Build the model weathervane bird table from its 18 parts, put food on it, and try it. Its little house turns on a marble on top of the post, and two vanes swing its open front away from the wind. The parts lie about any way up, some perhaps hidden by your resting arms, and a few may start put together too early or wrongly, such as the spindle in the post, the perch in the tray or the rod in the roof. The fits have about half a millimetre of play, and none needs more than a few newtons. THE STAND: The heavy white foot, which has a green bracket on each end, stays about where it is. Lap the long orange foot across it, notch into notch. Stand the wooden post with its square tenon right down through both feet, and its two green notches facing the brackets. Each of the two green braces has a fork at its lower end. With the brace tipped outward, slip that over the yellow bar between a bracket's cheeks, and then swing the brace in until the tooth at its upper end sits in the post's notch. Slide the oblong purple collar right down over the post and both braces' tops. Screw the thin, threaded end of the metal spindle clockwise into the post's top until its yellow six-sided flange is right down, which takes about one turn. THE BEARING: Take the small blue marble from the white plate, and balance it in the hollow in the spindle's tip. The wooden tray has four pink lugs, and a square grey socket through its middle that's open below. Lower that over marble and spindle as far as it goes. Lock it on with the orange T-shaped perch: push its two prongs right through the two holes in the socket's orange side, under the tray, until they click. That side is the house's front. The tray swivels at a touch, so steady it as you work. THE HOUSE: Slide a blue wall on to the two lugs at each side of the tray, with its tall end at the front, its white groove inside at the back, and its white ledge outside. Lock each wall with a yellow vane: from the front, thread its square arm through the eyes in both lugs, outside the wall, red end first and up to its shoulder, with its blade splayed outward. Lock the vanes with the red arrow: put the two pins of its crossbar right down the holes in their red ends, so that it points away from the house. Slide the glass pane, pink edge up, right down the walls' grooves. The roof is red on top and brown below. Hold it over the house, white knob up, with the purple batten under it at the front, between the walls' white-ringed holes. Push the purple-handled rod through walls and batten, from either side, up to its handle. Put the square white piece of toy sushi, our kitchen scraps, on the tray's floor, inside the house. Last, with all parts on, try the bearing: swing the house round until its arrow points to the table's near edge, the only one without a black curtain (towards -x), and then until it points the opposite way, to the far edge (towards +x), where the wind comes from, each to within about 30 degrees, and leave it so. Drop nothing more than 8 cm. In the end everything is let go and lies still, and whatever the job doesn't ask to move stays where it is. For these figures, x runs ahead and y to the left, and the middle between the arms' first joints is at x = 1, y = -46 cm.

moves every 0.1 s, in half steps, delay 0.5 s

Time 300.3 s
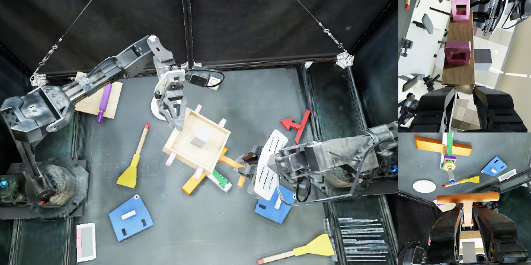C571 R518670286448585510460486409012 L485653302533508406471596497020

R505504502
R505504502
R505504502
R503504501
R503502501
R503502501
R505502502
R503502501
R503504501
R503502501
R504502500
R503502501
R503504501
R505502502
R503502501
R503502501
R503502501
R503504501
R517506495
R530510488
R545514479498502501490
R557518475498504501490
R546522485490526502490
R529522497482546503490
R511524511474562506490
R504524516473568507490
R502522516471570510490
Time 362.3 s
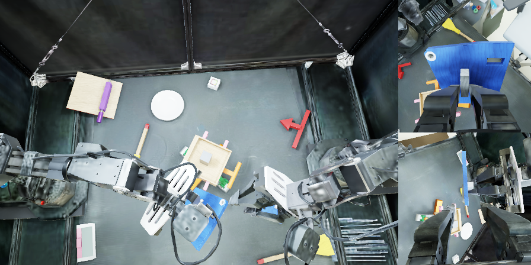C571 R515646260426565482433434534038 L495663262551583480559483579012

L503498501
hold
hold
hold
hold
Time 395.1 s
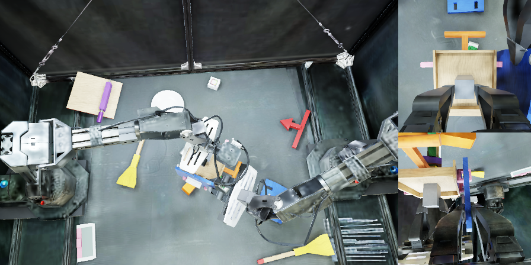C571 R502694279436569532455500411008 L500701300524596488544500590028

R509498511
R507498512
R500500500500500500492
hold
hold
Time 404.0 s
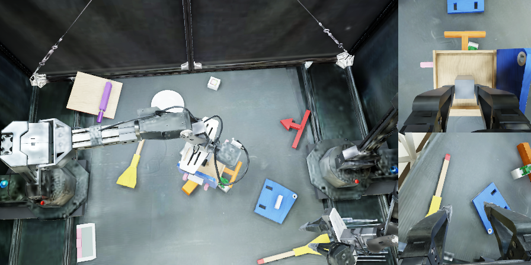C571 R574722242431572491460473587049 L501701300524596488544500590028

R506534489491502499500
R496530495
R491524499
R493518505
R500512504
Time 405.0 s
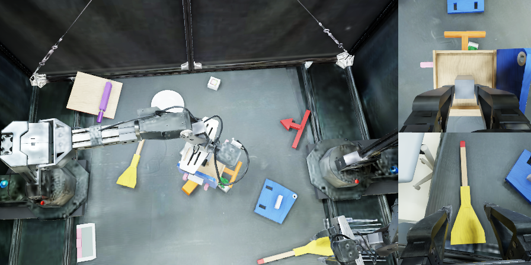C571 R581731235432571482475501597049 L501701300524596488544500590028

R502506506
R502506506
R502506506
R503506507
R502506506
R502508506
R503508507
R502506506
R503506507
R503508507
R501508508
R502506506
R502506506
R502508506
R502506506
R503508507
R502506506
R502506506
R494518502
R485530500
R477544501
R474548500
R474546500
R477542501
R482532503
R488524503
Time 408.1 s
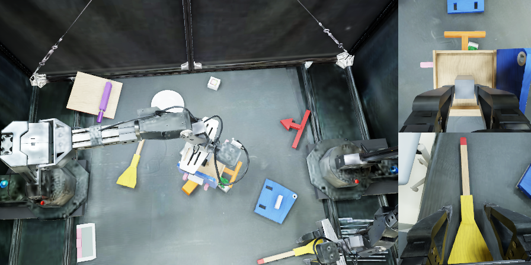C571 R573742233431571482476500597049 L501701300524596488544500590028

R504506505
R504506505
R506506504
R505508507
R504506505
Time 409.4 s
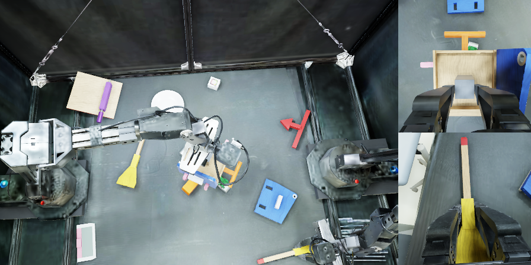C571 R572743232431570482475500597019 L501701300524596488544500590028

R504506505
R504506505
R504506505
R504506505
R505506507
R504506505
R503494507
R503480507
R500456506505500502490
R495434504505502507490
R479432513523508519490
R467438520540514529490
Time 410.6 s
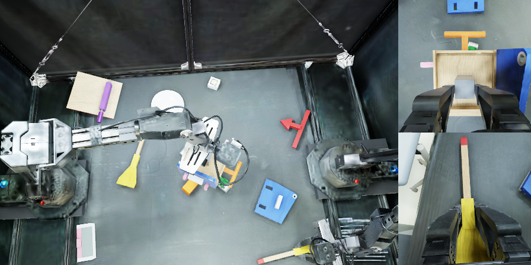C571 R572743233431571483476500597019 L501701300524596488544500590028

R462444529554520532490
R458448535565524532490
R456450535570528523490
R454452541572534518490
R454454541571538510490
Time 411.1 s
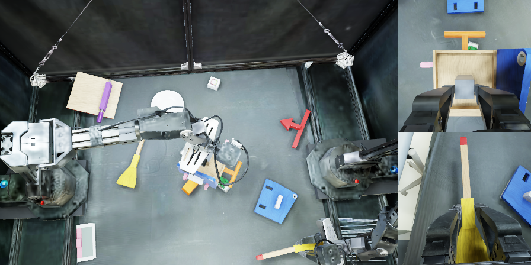C571 R568732237424565497481482597019 L501701300524596488544500590028

R457452537569538504490
R458454535567540494490
R460454534565544490490
R461456531559544486490
R465456530556542483490
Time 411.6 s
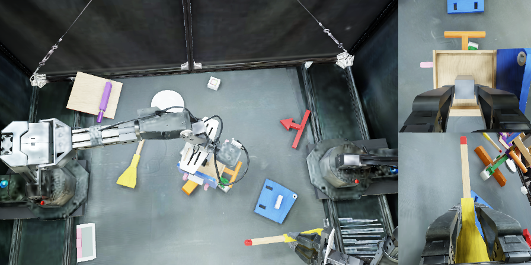C571 R558722245420540544505431573019 L501701300524596488544500590028

R469460524544540482490
R472464520538536482490
R471470518530530483490
R471472518525526487490
R467480516513514495490
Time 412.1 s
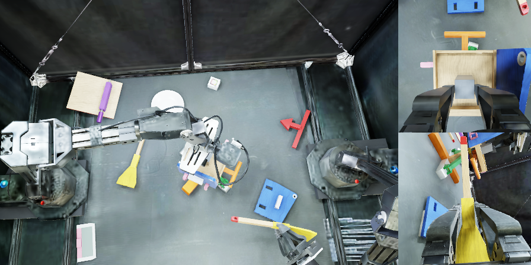C571 R549714253443514581512404525019 L501701300524596488544500590028

R466486512504506500490
R473488507
R481490501
R488492498498496505490
R494492496498496505490
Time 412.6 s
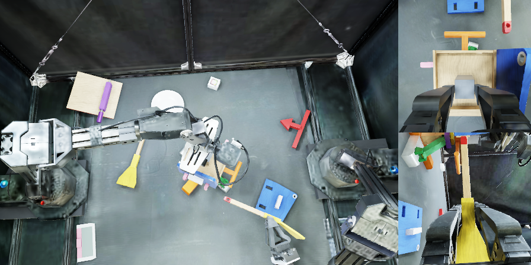C571 R542709259465499594500400499019 L501701300524596488544500590028

R498492494
R498492496
R498492496
R500494496
R500494496
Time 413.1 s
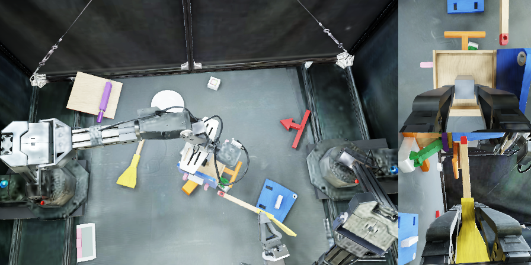C571 R538709261466498594500400498019 L501701300524596488544500590028

R500494496
R500494496
R500494496
R500492496
R500494496
R500494496
R500494496
R500494496
R500494496
R500494496
R500494496
R500494496
R501496497
R500494496
R500494496
R501494497
R501494497
R500494496
R494498500
R488498503496502502490
R483500505
R482502508
R484504509498502501490
R488504507
R491502504
R490502502
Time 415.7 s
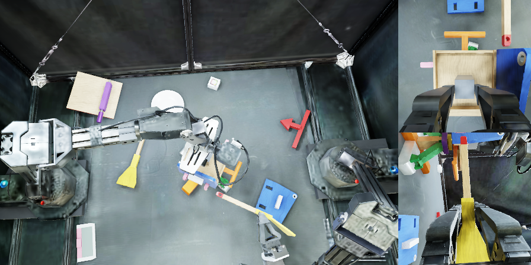C571 R537709261465499594501400499019 L501701300524596488544500590028

R494502502
R496500502
hold
hold
hold
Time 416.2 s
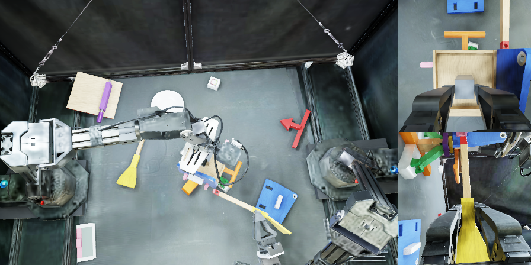C571 R535709262466499594502400500019 L501701300524596488544500590028

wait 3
R495500504498502501490
R495502509
R496502510499504498490
R496502510
R499500507
R500498506
R500498504
R500498504
R502498504
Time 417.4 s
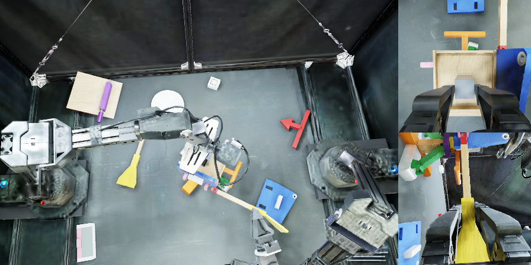C571 R533709264468500595501400501019 L501701300524596488544500590028

R502498504
R502500504
R502498504
R502498504
R502498504
R502500504
R502498506
R502500504
R502498504
R502500504
R502498504
R502498504
R502500504
R502500504
R502498504
R502498504
R502498504
R502500504
R502500504
R502500504
R502498504
R502500504
R500498504
R496500506
R494498507
R494498507
R492498508
R489500509
R485500511
R485498511
R485500511
R485500511
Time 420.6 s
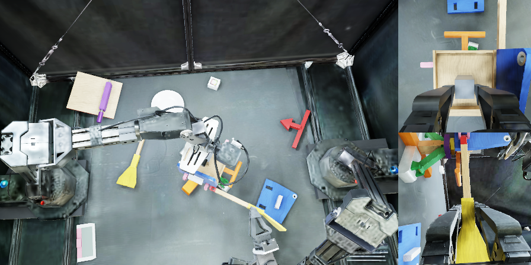C571 R532710264468500595501400501019 L501701300524596488544500590028

R487500510
R492502508
R497502503
R497502503
R497502503
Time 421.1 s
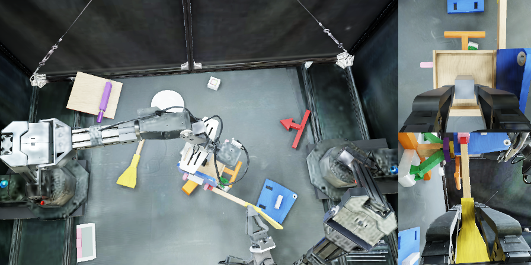C571 R529709266467500594501400500019 L500701300524596488544500590028

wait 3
R497502503
R495502504
R495500504
R492500506
R486500508
R483500507
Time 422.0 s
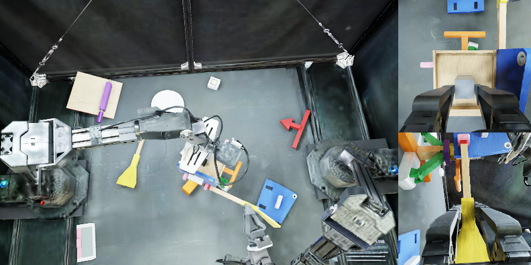C571 R528709266468500595501400501019 L500701300524596488544500590028

R483502507
R483500507
R483502507
R485500506501500502490
R485502506
R483500507
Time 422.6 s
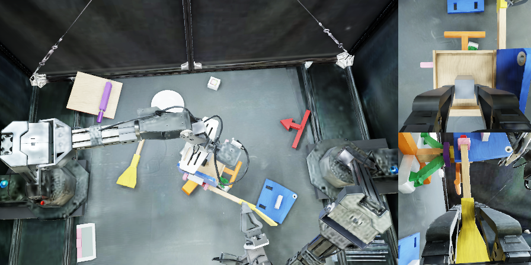C571 R526709268468500595501400501019 L500701300524596488544500590028

R483500507
R483500507499500503490
R485500506
R483500507
R483500507501502502490
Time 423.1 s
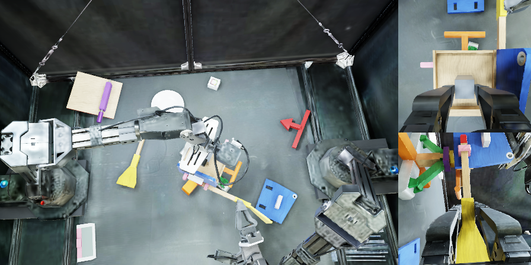C571 R522709269469500595501400500019 L501701300524596488544500590028

R483500507
R483500507
R484500509
R484500509500504500490
R484500509
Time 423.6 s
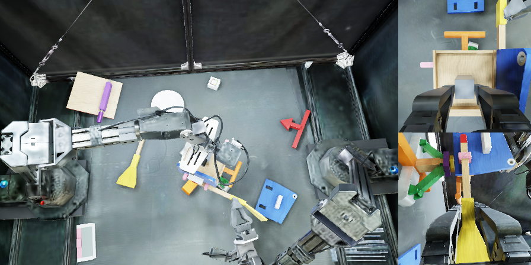C571 R519709271469499595502400500019 L501701300524596488544500590028

R484500509
R485498511
R483500511
R481500512
R478498515
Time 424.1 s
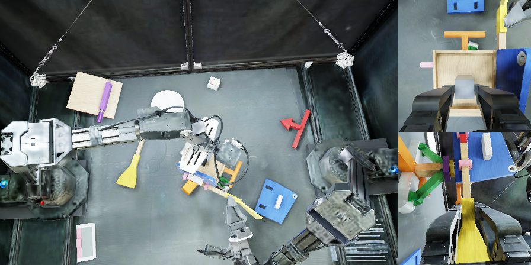C571 R516709272470499596503400500019 L501701300524596488544500590028

R500500500
R500500500500500500490
hold
hold
hold
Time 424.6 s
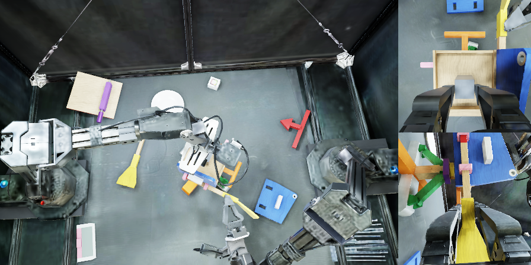C571 R514709272471499596501400499019 L500701300524596488544500590028

R496500502500502500490
R490500502
R486498503
R487498505
R484498509
R480498510
R482498509
R483500507
R483500507
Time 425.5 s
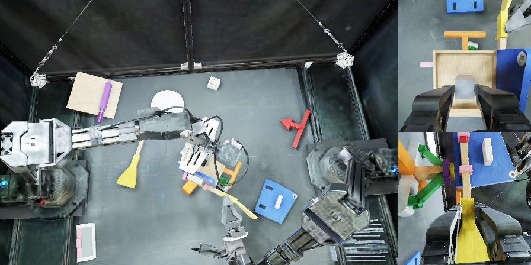C571 R514709272472499596501400499019 L500701300524596488544500590028

R485498506
R484498509
R483500507
R487500505
R485498506
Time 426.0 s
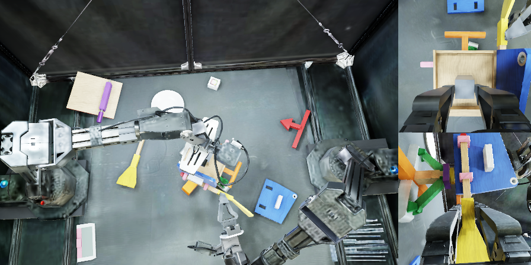C571 R511709274472499596501400499019 L501701300524596488544500590028

R483500507
R487500505
R487500505
R485500506
R487500505
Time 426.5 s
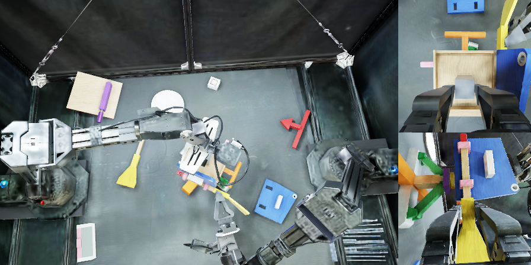C571 R508709275472499596501400499019 L501701300524596488544500590028

R487500505
R485500506
R487500505
R485500506
R482500509
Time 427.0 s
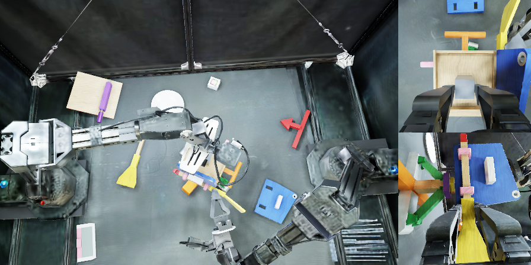C571 R505709277472499596501400499019 L501701300524596488544500590028

R483500507
R500500500
hold
hold
hold
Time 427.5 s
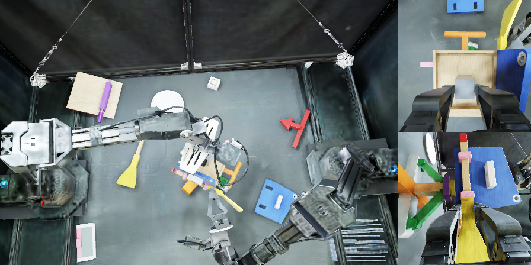C571 R504709277473499596501400499019 L500701300524596488544500590028

R498500501500500500514
R498500501500500500514
R498500501500500500511
hold
R500498496
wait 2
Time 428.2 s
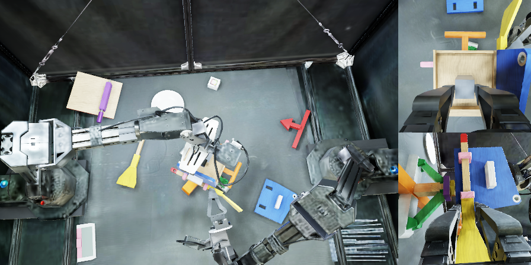C571 R503709278473499596501400499031 L501701300525596488543500590028

hold
R500498496
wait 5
R504498483
R510498468
R517500441
R524502417
R546492397494498490509
R566486388488500477509
R588482388478500463505
R600482390471500451500
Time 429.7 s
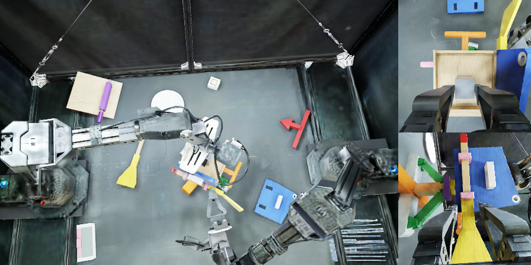C571 R504709275475499597501400499032 L501701300525596488543500590028

R605484413461498442500
R606484432453496437500
R601492461445492436500
R596504482441490436500
R594512496438486439500
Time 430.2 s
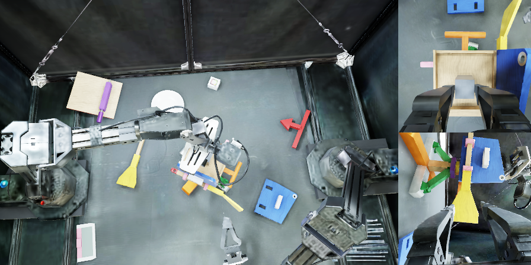C571 R518708252478513597478403508040 L501701300525596488544500590028

R593516501437482442500
R594520507433478448500
R590524515429478454500
R574530537431478464500
R554538558437482472500
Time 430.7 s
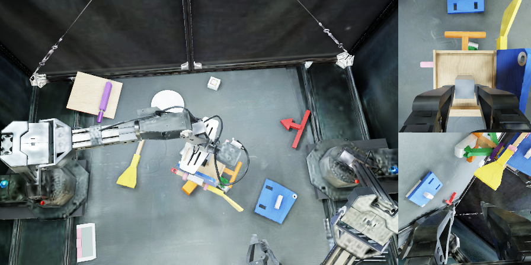C571 R539708244491557581435435539040 L501701300525596488544500590028

R532542578449486482500
R520544585458488487500
R509542579468492491500
R504540572476496495500
R505544550485498495500
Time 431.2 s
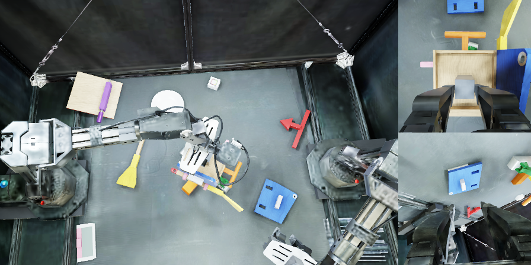C571 R556713250505590543412483545040 L501701300525596488544500590028

R508546529492498497500
R511540511
R511532506
R510522503
R510516503
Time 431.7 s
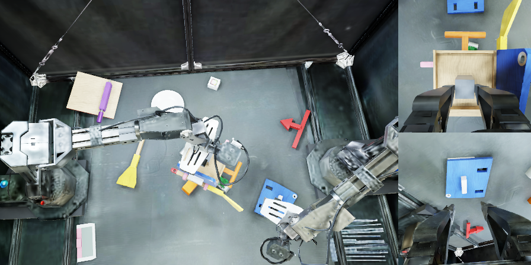C571 R557720267509597521409499542040 L501701300524596488544500590028

R508514503
R509514501
R507514501
R507512501
R508514503
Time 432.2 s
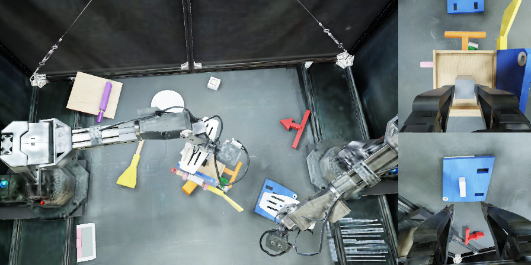C571 R558724269508598520409499541040 L501701300524596488544500590028

R507512501
R507512501
R507512501
R509514501
R507512501
R510512503
R507512501
R507512501
R508514503
R507512501
R507512501
R507512501
R508514503
R507512501
R507512501
R510514503
R507512501
R507512501
R510528503
R512544504
R516560507500500494500
R516566508500500494500
R515564509
R515560509
R515548509
R515540509
R512530508
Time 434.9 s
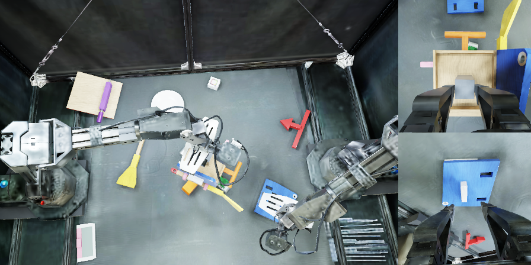C571 R558731269508598519408500540040 L501701300524596488544500590028

R512526508
R512518508
R513516505
R510512504
R513512505
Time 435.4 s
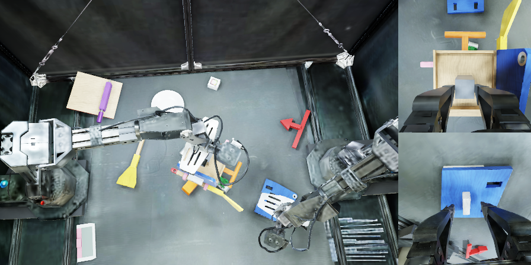C571 R559739270508598519408500539040 L501701300524596488544500590028

R513512505
R513512505
R513512505
R513512505
R513512505
R513512505
R508510503
R505506502
R504504500
R504504500
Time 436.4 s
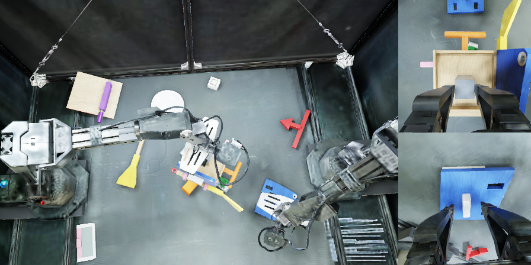C571 R560740270509598519408501539040 L501701300524596488544500590028

R504504500
R504504500
R503504501
R504504500
R503504501
R503504501
hold
R504504500
R502504499
hold
R503504501
R502502499500502500483
R500498500500504500483
R498498501501502502489
hold
R497498499500500500476
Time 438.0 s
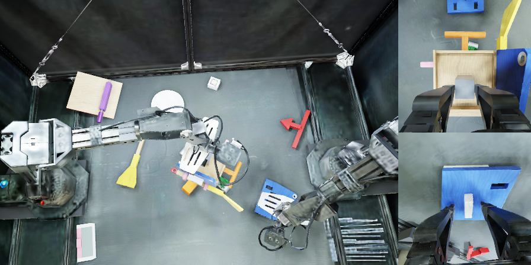C571 R560741271510598519408501540040 L501701300524596488544500590028

R497498499500500500476
R499500498498500501489
R499500498500500500489
R500500500500500500489
hold
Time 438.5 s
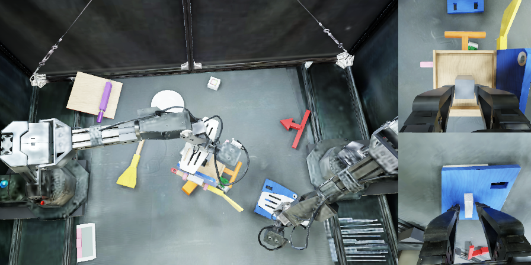C571 R560741271510598519409501541011 L501701300524596488544500590028

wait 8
R500484500
R500468500
R504444505498506496490
R505428507496510495490
R524422527492530482490
R540424544488548470490
R542430554482558462490
R535434555477560460490
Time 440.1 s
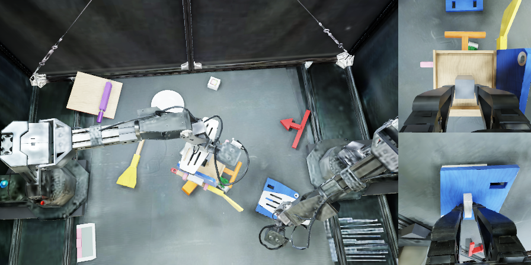C571 R561737272511597520409502542011 L501701300524596488544500590028

R525440550474556463490
R513444547471554466490
R501450545467550472490
R492452549463550474490
R480454551460550476490
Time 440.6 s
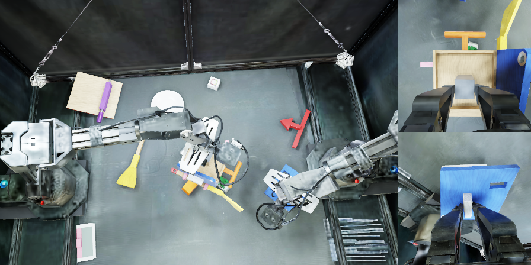C571 R569722282538593504432525569011 L501701300524596488544500590028

R469454556456552477490
R452456561447554481490
R434456566442556485490
R412458571437556494490
R398458572436556503490
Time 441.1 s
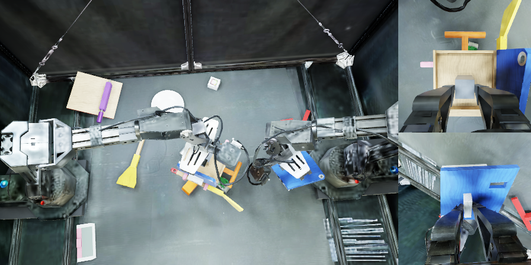C571 R570711294551578464474554580011 L501701300524596488544500590028

R385464573437554511490
R378468572440552518490
R376472566448546521490
R378474561454542525490
R388476553463536526490
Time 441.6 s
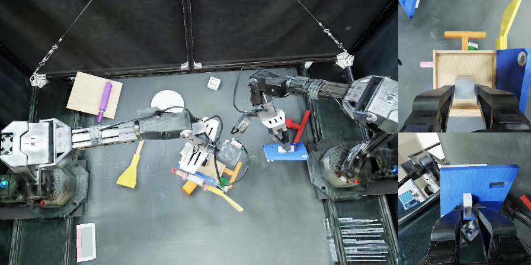C571 R556703309532547418513584553011 L501701300524596488544500590028

R396478547468532526490
R410480535475526523490
R422480526481522521490
R444482501490512517490
R461484479496506512490
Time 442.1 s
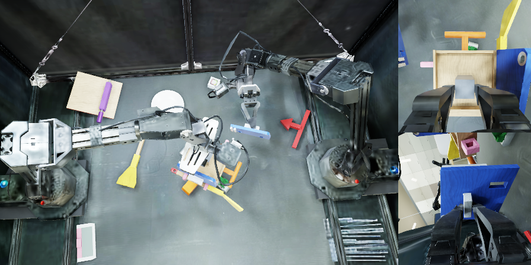C571 R530701322495514401514598513011 L501701300524596488544500590028

R476486473499500509490
R483486475499500507490
R491484484499500507490
R494484492499500507490
R498482494500500506490
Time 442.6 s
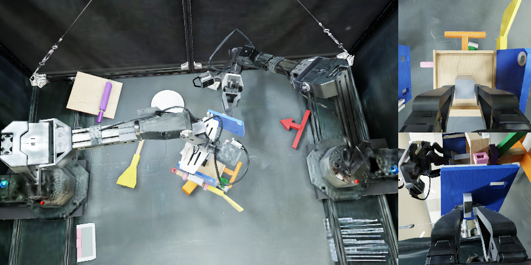C571 R516700327480500402506600499011 L501701300524596488544500590028

R498484494500500506490
R500482494500498506490
R500482494500498506490
R500482494500498506490
R500482494499498507490
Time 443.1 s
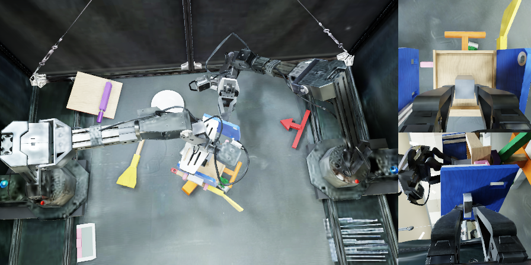C571 R514700324480500402506600499012 L501701300524596488544500590028

R498482494499500507490
R498482494500500506490
R500484494500498506490
R500484494500498506490
R498482494501500508490
R500482494499498507490
R500480494500498506490
R498482494500500506490
R500482494500498506490
R498482494500498506490
R500482494499498507490
R498482494500500506490
R500482494501498508490
R498482494500498506490
R498482494500500506490
R500484494500498506490
R498482494500498506490
R496478491499496509490
R494476490498494512490
R493474488499494513490
R491474489499494513490
R490474491499494513490
R492478492499494513490
R493480494500496511490
R493482494500498511490
R496482495500498511490
R496484495499498509490
